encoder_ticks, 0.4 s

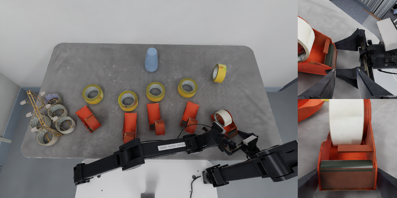R joints -72 105 41 -43 -63 -109, 206 -450 29, 78 41 -47, 46 -89 -2, 69. L joints -77 146 122 -2 -2 -27, 170 -381 105, 22 -87 -44, -80 -42 43, 27. Camera 0 1 907, 42 -1 -91, 1 -100 1
1227,3243,2513,1553,1336,806,69,1176,3711,3439,2030,2031,1737,27

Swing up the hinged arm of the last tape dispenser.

1185,3252,2522,1482,1352,724,54,1176,3712,3439,2030,2031,1737,27
